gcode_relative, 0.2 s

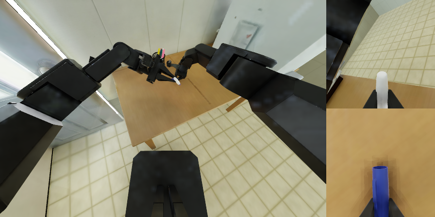R 718 -77 13, 7 26 -96, 97 -25 0, 12. L 497 -20 216, -41 -90 -18, -68 43 -60, 9. Base. Camera 220 25 470, 50 -1 -87, -1 -100 0

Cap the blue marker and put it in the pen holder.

T1 G91 G1 X-1.7 Y1.6 Z-2.2 A-0.2 B0.2 C0.4 S4.0
T2 G91 G1 X0.0 Y0.0 Z0.0 A0.0 B0.0 C0.0 S2.3
